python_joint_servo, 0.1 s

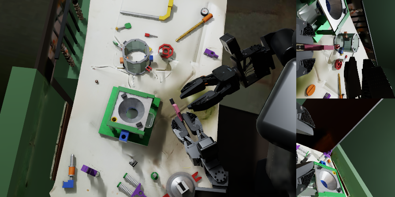R joints 58 -25 -5 -147 -53 16 18, 263 -88 213, 73 67 -15, 42 -60 -68, 54. L joints -23 54 -86 -132 38 7 33, 260 -59 113, 59 -71 -38, -75 -66 7, 13. Camera 304 198 1105, 8 -29 -96, -97 -26 0
right.servo_j([1.018, -0.435, -0.096, -2.571, -0.932, 0.280, 0.321])
right.gripper.move(0.054)
left.servo_j([-0.398, 0.935, -1.495, -2.309, 0.658, 0.117, 0.576])
left.gripper.move(0.013)

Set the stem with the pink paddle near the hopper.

right.servo_j([1.012, -0.486, -0.198, -2.587, -0.969, 0.313, 0.314])
right.gripper.move(0.055)
left.servo_j([-0.404, 0.857, -1.461, -2.278, 0.671, 0.232, 0.549])
left.gripper.move(0.000)
